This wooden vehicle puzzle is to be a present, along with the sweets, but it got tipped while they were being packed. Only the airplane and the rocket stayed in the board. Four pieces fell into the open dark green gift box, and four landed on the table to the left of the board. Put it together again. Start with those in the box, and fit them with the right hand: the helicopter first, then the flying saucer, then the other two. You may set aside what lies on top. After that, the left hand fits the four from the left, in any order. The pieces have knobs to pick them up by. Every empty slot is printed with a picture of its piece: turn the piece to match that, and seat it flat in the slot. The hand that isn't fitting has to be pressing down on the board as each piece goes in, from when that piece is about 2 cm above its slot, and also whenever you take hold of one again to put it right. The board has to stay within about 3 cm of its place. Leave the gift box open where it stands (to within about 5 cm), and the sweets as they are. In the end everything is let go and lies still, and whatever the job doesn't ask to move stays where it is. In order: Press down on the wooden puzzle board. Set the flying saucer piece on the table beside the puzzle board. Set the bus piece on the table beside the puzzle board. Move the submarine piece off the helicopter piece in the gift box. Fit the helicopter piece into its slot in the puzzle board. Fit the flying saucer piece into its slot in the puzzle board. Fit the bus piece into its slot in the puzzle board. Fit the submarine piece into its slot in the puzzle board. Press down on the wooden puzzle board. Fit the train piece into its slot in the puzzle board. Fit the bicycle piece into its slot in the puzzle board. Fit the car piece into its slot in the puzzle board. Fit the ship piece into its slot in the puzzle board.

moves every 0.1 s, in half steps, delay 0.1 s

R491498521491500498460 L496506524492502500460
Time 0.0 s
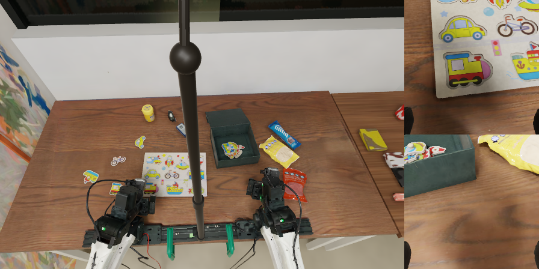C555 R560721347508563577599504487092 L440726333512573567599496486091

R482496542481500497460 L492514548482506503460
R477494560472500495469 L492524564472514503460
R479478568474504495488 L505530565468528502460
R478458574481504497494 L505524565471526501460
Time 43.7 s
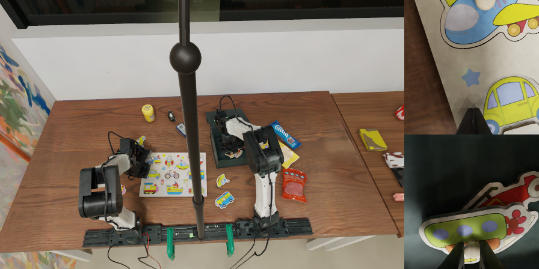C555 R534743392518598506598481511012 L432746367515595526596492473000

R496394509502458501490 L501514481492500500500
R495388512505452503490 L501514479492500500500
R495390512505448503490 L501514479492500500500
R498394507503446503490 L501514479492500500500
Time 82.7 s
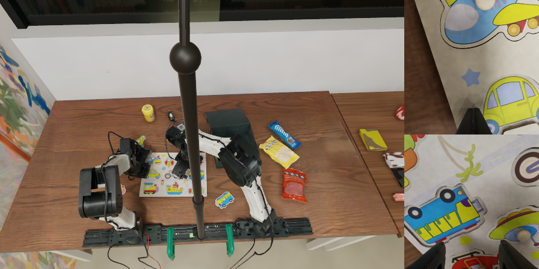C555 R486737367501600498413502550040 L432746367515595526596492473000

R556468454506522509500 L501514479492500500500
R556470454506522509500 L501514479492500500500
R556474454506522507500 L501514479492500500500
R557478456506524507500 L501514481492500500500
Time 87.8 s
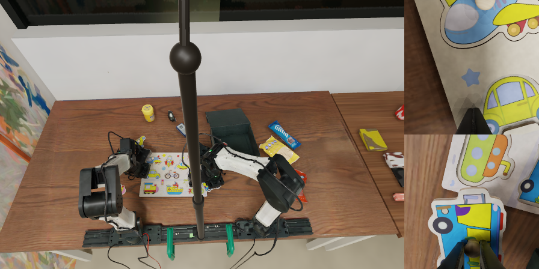C555 R507733350497600502471497596012 L432746367515595526596492473000

R440494547498528501490 L501514479492500500500
R428494556498532501490 L501514479492500500500
R445498542498526501490 L501514481492500500500
R451506540498528501490 L501514481492500500500
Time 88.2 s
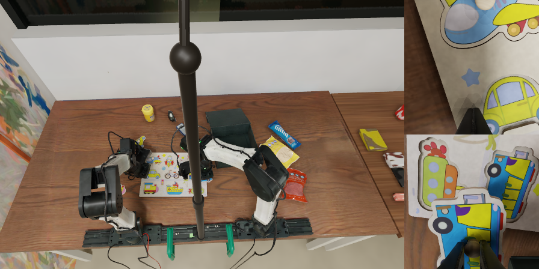C555 R497732358497600502485498599012 L432746367515595526596492473000

R452512538498530501490 L501514481492500500500
R451514540498530501490 L501514479492500500500
R459514534496528499490 L501514481492500500500
R478518520496518499490 L501514481492500500500
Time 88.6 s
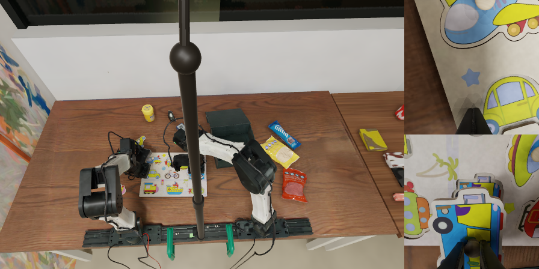C555 R491733364497600502498498600012 L432746367515595526596492473000

R492524508498512499490 L501514481492500500500
R501526504497506497490 L501514481492500500500
R506530500495504497490 L501514481492500500500
R512536497495502495490 L501514479492500500500
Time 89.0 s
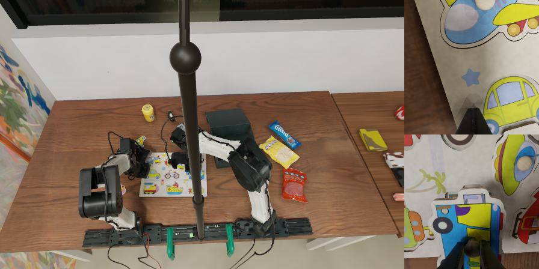C555 R488734366496600503503498600012 L432746367515595526596492473000

R515538494494502493490 L501514481492500500500
R514536492492502494490 L501514481492500500500
R513534494494502493490 L501514479492500500500
R514534496495502495490 L501514481492500500500
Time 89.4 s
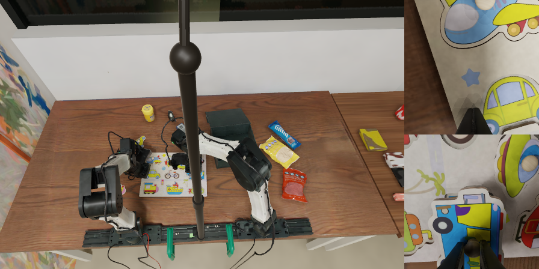C555 R489736365497600502503498600012 L432746367515595526596492473000

R514530496495502495490 L501514481492500500500
R513528494494502493490 L501514481492500500500
R512524497494502493490 L501514481492500500500
R510524497495502495490 L501514479492500500500
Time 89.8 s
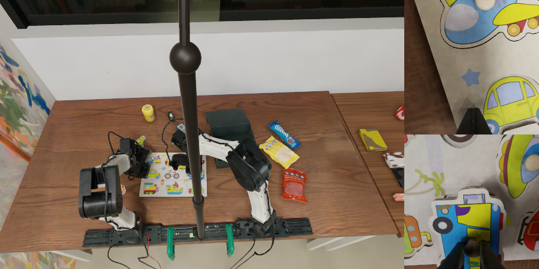C555 R489737365497600502503498600012 L432746367515595526596492473000

R510522497495502495490 L501514481492500500500
R510522497495502495490 L501514481492500500500
R510518497495502495490 L501514481492500500500
R508512498 L501514481492500500500
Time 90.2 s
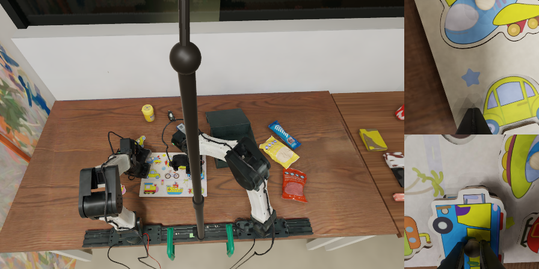C555 R490739365498600501504499600012 L432746367515595526596492473000

R504504499 L501514481492500500500
L501514481492500500500
L501514481492500500500
L501514481492500500500
L501514481492500500500
R502510501 L501514481492500500500
R505516503 L501514481492500500500
R505520505 L501514481492500500500
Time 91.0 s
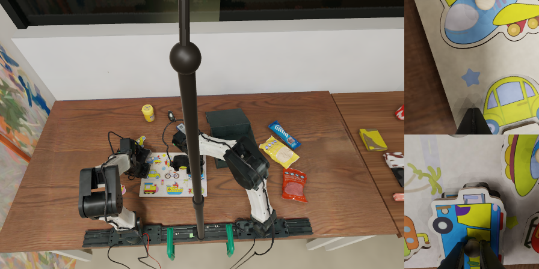C555 R491741365499600500504500600012 L432746367515595526596492473000

R502516506 L501514481492500500500
R499512504 L501514481492500500500
R499510502 L501514481492500500500
R498508501 L501514481492500500500
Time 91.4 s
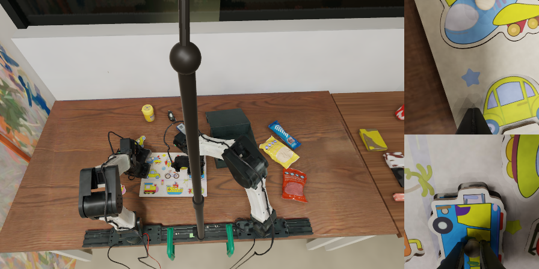C555 R491743366500600499505501600012 L432746367515595526596492473000

R498506501 L501514479492500500500
R500508500 L501514481492500500500
R501510498 L501514481492500500500
R502508499 L501514481492500500500
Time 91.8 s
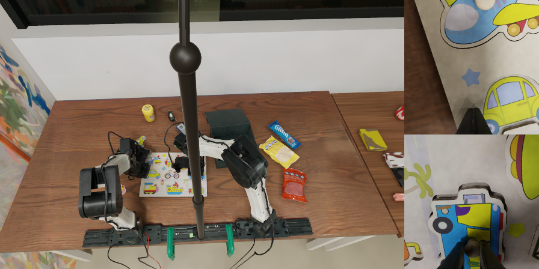C555 R492745365500600499505501600012 L432746367515595526596492473000

R501506498 L501514479492500500500
R501506498 L501514481492500500500
R501506498 L501514481492500500500
R501506498 L501514479492500500500
R501506498 L501514481492500500500
R501506498 L501514481492500500500
R501506498 L501514481492500500500
R501506498 L501514479492500500500
R501506498 L501514481492500500500
R502506499 L501514481492500500500
R501506498 L501514481492500500500
R501506498 L501514481492500500500
R493486506505498505490 L501514481492500500500
R485466514508498508490 L501514481492500500500
R485458514508498508490 L501514481492500500500
R485452514508498508490 L501514481492500500500
R487456512506498509490 L501514481492500500500
R487460512506498507490 L501514479492500500500
R489464511506498507490 L501514481492500500500
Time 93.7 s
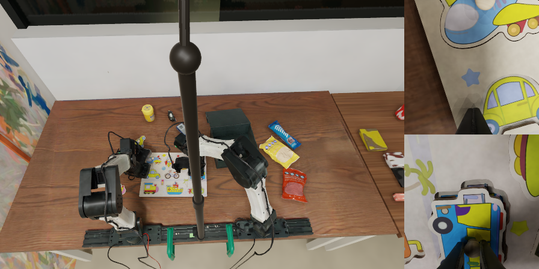C555 R492744365501600499506501600012 L432746367515595526596492473000

R490468509505498505490 L501514481492500500500
R487470507506496507490 L501514481492500500500
R486470510506496507490 L501514479492500500500
R484470510506496507490 L501514481492500500500
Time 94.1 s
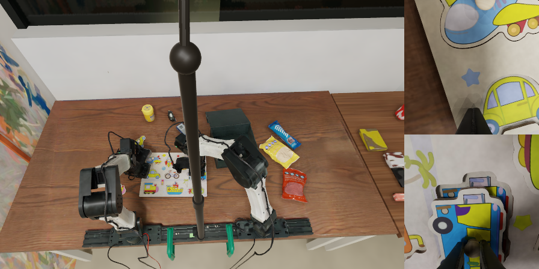C555 R493744364502600498506502600012 L432746367515595526596492473000

R484470510506496507490 L501514481492500500500
R482470511506496509490 L501514479492500500500
R483470513506496509490 L501514481492500500500
R483470513506498509490 L501514481492500500500
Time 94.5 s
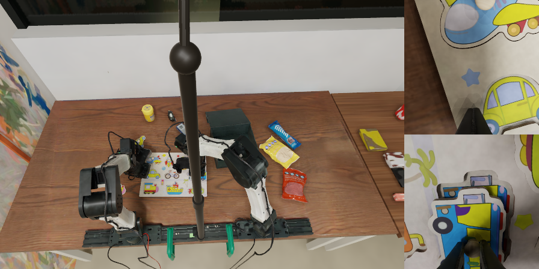C555 R493744364502600498505502600012 L432746367515595526596492473000

R484474510506498507490 L501514479492500500500
R489482507503500505490 L501514481492500500500
R494492502 L501514481492500500500
L501514481492500500500
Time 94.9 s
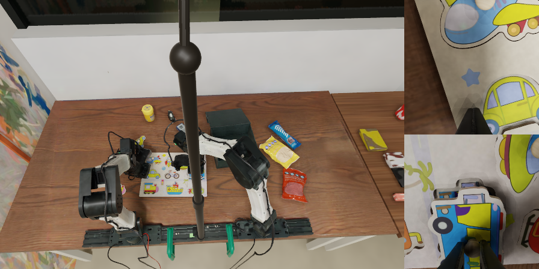C555 R492741366499600501505500600012 L432746367515595526596492473000

L501514481492500500500
L501514481492500500500
L501514479492500500500
R497506497 L501514481492500500500
R497510495 L501514481492500500500
R497516490 L501514481492500500500
R497520490 L501514481492500500500
R499522490 L501514481492500500500
R501522487 L501514481492500500500
R504522484 L501514481492500500500
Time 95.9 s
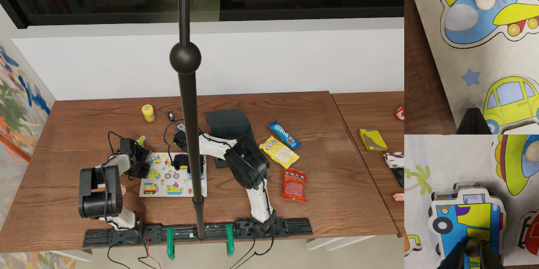C555 R491741367498600501505499600012 L432746367515595526596492473000

R504524484 L501514481492500500500
R504524484 L501514481492500500500
R504522484 L501514481492500500500
R508522483495500495490 L501514481492500500500
R507520486 L501514481492500500500
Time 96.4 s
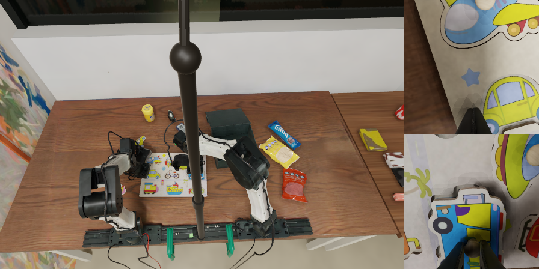C555 R491741366498600502505499600012 L432746367515595526596492473000

R504516493 L501514481492500500500
R503512497 L501514481492500500500
R503510497 L501514481492500500500
R501506498 L501514481492500500500
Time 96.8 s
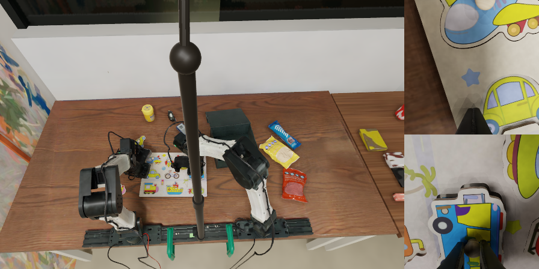C555 R491743365499600500505500600012 L432746367515595526596492473000

L501514481492500500500
L501514481492500500500
L501514481492500500500
L501514481492500500500
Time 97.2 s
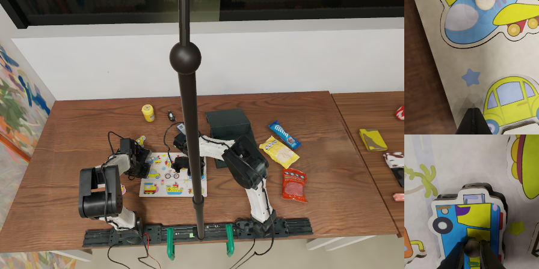C555 R491744365500600500505500600012 L432746367515595526596492473000

L501514481492500500500
R501502504 L501514481492500500500
R503502505 L501514481492500500500
R503502505 L501514481492500500500
R502500506 L501514481492500500500
R503500505 L501514481492500500500
R502500506 L501514481492500500500
R502500506 L501514481492500500500
R501500504 L501514481492500500500
L501514481492500500500
L501514481492500500500
L501514481492500500500
L501514481492500500500
L501514481492500500500
L501514481492500500500
L501514481492500500500
R501500504 L501514481492500500500
R502500506 L501514481492500500500
R501502504 L501514481492500500500
R501504504 L501514481492500500500
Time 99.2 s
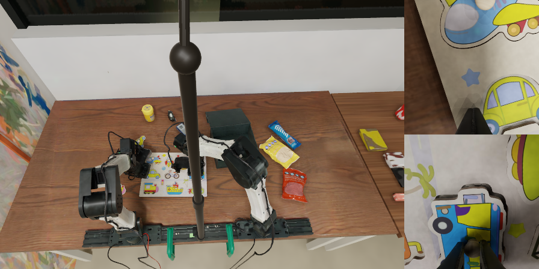C555 R492744365500600500504500600012 L432746367515595526596492473000

R499506502 L501514481492500500500
R500508500 L501514481492500500500
R502508499 L501514481492500500500
R504504499 L501514481492500500500
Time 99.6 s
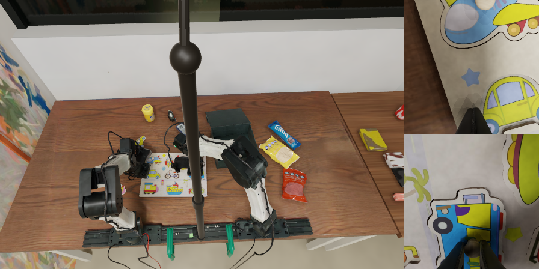C555 R491745366499600500504500600012 L432746367515595526596492473000

R503504497 L501514481492500500500
R504502499 L501514481492500500500
R504502499 L501514481492500500500
R504502499 L501514481492500500500
R503502497 L501514481492500500500
R503502497 L501514481492500500500
L501514481492500500500
L501514481492500500500
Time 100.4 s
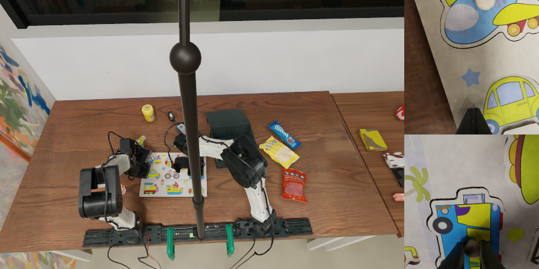C555 R491745366499600500505500600012 L432746367515595526596492473000

L501514479492500500500
L501514481492500500500
L501514481492500500500
R499496502502500501521 L501514481492500500500
R497492503503500503521 L501514481492500500500
R492482508505500505516 L501514481492500500500
R485472514508500506500 L501514481492500500500
R483458515508510508500 L501514481492500500500
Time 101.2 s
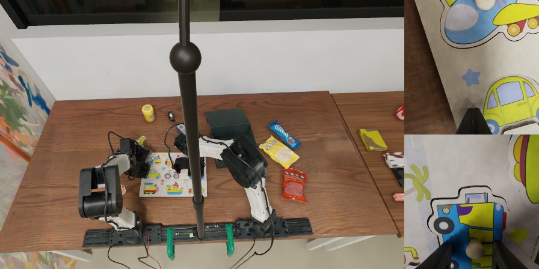C555 R492746365500600500505500600031 L432746367515595526596492473000

R484444517508518508500 L501514479492500500500
R483428515506534509509 L501514481492500500500
R478412520509546512509 L501514481492500500500
R473402524512554513500 L501514481492500500500
R473402524512556515500 L501514481492500500500
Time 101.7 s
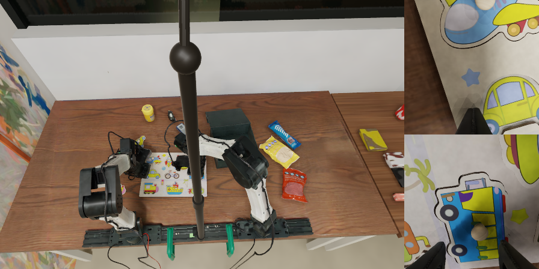C555 R493742365501600498519502598039 L432746367515595526596492473000

R477404521512558513500 L501514481492500500500
R480406520509560512500 L501514481492500500500
R483408521509562512500 L501514481492500500500
R484412525512562513500 L501514481492500500500
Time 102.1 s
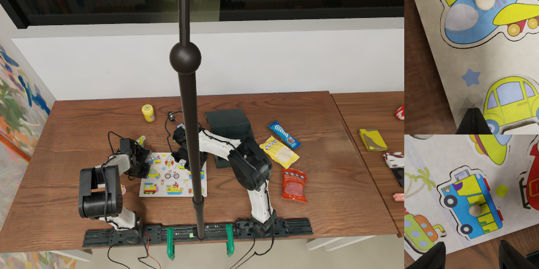C555 R492733365501600498544501590039 L432746367515595526596492473000

R491418529512562513500 L501514481492500500500
R498422532512560513500 L501514481492500500500
R503430536511560511500 L501514481492500500500
R508434539511560511500 L501514481492500500500
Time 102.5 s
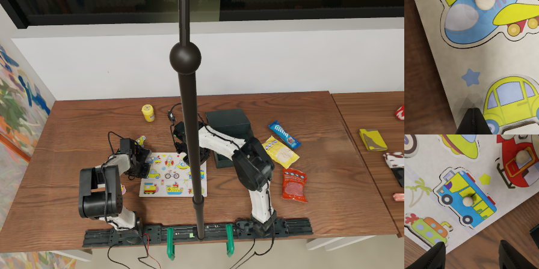C555 R493727367501600499567501574039 L432746367515595526596492473000

R514444544511560510500 L501514481492500500500
R519452547508560508500 L501514481492500500500
R522462550508560508500 L501514481492500500500
R522470550508558506500 L501514481492500500500
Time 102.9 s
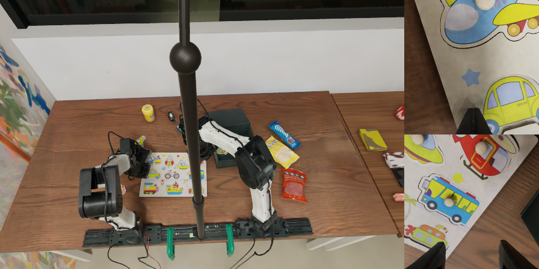C555 R498725371501600498586500552039 L432746367515595526596492473000

R524472550508558506500 L501514481492500500500
R522472550508558506500 L501514481492500500500
R524474550507558504500 L501514481492500500500
R524474552505558505500 L501514481492500500500
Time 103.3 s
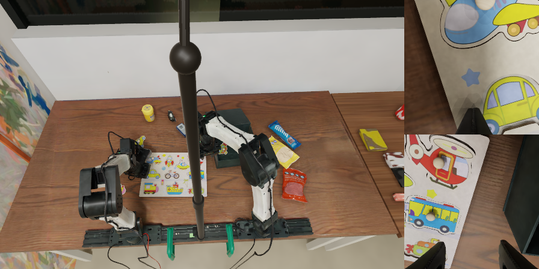C555 R504724377500600499597500525039 L432746367515595526596492473000

R524478552505556505500 L501514481492500500500
R526482551505556503500 L501514481492500500500
R525482549505556503500 L501514481492500500500
R525480549505558503500 L501514481492500500500
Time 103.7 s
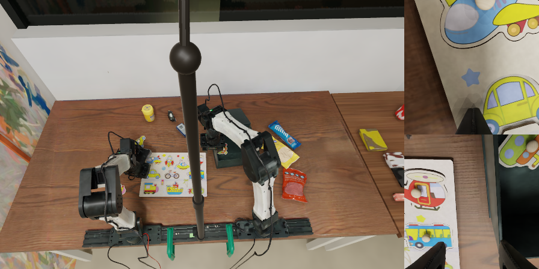C555 R510724383500600499600500498039 L432746367515595526596492473000

R527480549505558503500 L501514481492500500500
R528480551505558503500 L501514481492500500500
R530480550505558503500 L501514481492500500500
R528480551505558503500 L501514481492500500500
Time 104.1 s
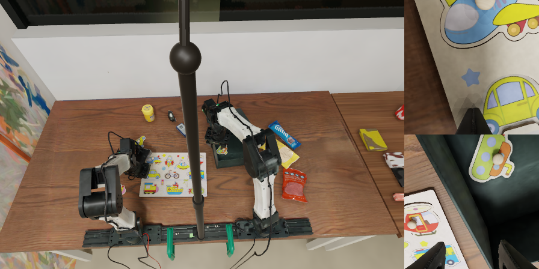C555 R516724389500600499595500470039 L432746367515595526596492473000

R527484547505558503500 L501514481492500500500
R524488545507558502500 L501514481492500500500
R521496540505558503500 L501514481492500500500
R518500537505558503500 L501514481492500500500
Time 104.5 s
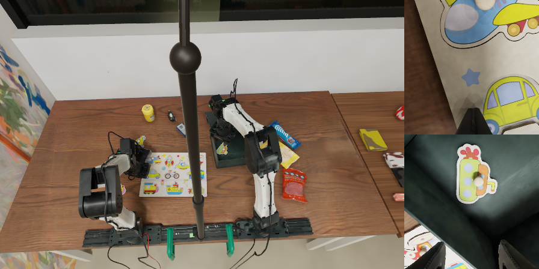C555 R521724394500600499584500445039 L432746367515595526596492473000

R516512529502558501500 L501514481492500500500
R512522524502558499500 L501514481492500500500
R509532518502558499500 L501514481492500500500
R507540511500560500500 L501514481492500500500
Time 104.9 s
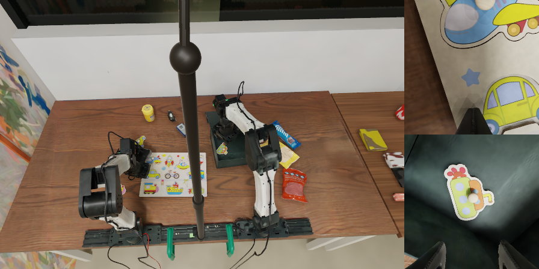C555 R524728398499600500566500425039 L432746367515595526596492473000

R507546504498560499500 L501514481492500500500
R507548502498560499500 L501514481492500500500
R507546502499558498500 L501514481492500500500
R506540500499554498500 L501514479492500500500
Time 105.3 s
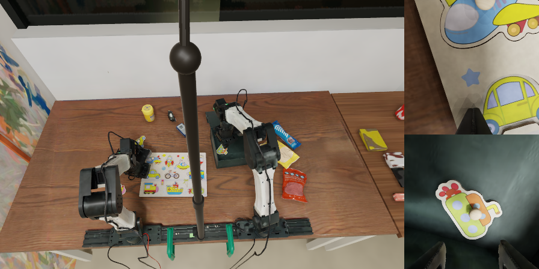C555 R524736399499600500543500410039 L432746367515595526596492473000

R506532500499546498500 L501514481492500500500
R505526503499534498500 L501514481492500500500
R505522503499524498500 L501514481492500500500
R505520503499516498500 L501514481492500500500
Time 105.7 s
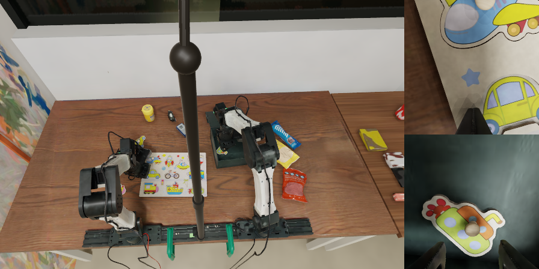C555 R524741398499600500525500403039 L432746367515595526596492473000

R505518503499512498500 L501514481492500500500
R505512503499510498500 L501514481492500500500
R505512503499508498500 L501514481492500500500
R503514505501506498500 L501514481492500500500
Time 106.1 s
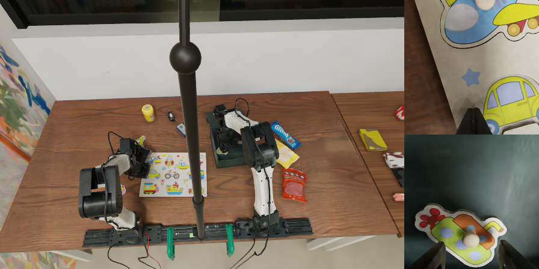C555 R525744398499600499521499402039 L432746367515595526596492473000

R503512503 L501514481492500500500
R505508503 L501514481492500500500
R503502503 L501514481492500500500
R503500505 L501514481492500500500
